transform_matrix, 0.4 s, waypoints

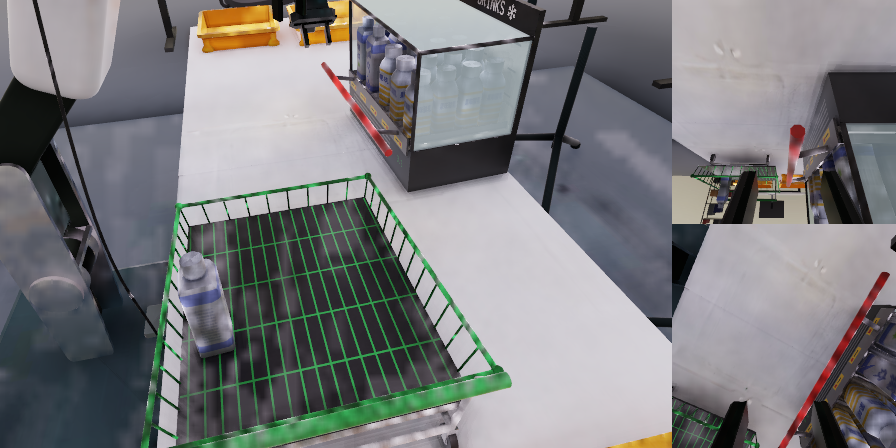R 306 15 328, -7 13 -99, 88 48 0, 47. L 398 252 189, 3 -58 -82, 100 5 0, 48. Camera 195 -957 575, 15 76 -63, 98 -21 -3
right matrix: -0.474 0.878 -0.070 0.306 0.868 0.480 0.126 0.015 0.144 -0.001 -0.990 0.328; gripper: 0.047
left matrix: -0.046 0.999 0.029 0.398 0.815 0.054 -0.576 0.252 -0.577 -0.002 -0.817 0.189; gripper: 0.048

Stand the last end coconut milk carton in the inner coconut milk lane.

done
